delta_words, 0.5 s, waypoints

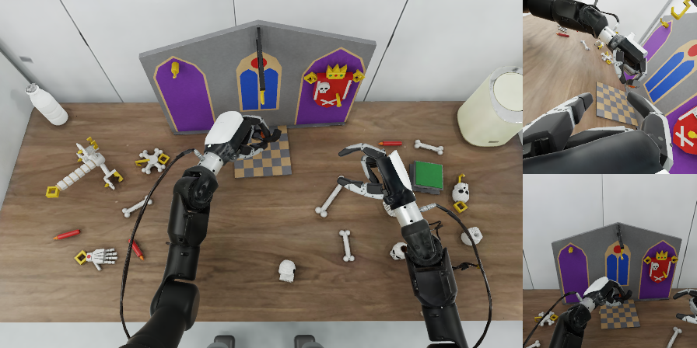R 173 684 322, -95 26 19, 3 -51 86, 43, tips -10 122 180, -7 187 174, -12 129 110, -34 125 105, -51 127 109. L 10 749 425, 82 57 0, 29 -42 86, 6, tips 49 143 167, 45 170 161, 41 131 105, 62 128 97, 78 128 96. Camera 849, 0 91 41, 100 0 0

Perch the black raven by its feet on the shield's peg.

R left 68 up 16 near 15 tipnear 8 ccw 16 tipleft 7 close 1t500500500i500500500 L right 29 up 5 near 10 tipnear 4 ccw 2 tipright 21 close 6t500499500i500500500
